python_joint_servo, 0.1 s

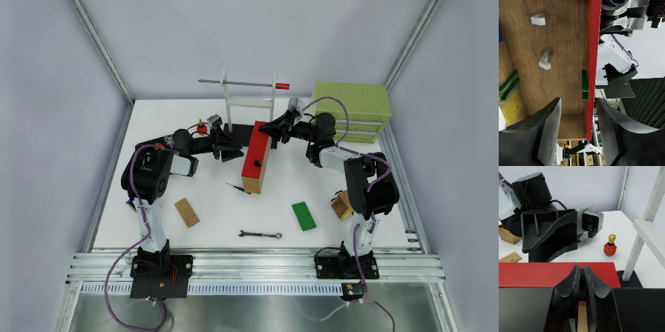R joints 15 107 60 62 -61 13, 400 -32 242, 21 97 13, 98 -21 2, 7. L joints -14 118 54 79 71 -106, 345 51 198, 9 -99 9, 1 9 100, 40. Camera -174 2 951, 51 1 -86, 1 -100 -1
right.servo_j([0.269, 1.874, 1.053, 1.084, -1.063, 0.225])
right.gripper.move(0.007)
left.servo_j([-0.236, 2.064, 0.941, 1.384, 1.240, -1.851])
left.gripper.move(0.040)

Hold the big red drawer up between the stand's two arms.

right.servo_j([0.264, 1.912, 1.057, 1.096, -1.119, 0.241])
right.gripper.move(0.000)
left.servo_j([-0.236, 2.063, 0.941, 1.377, 1.242, -1.849])
left.gripper.move(0.041)
